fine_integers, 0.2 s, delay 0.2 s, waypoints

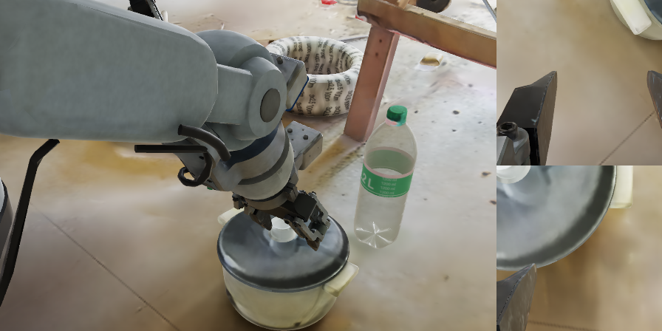R 486 -188 253, 31 35 -88, 75 -67 0, 66. L 357 175 325, 38 -27 -88, -3 -96 29, 44. Camera 359 -701 721, 12 81 -57, 99 -14 0
48573,-18815,25345,-26166,-11706,-6514,6552,35670,17495,32481,27979,439,5528,4392

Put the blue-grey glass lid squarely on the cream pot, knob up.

48677,-19662,25372,-26153,-11659,-6521,6566,35668,17506,32488,27953,424,5526,4544
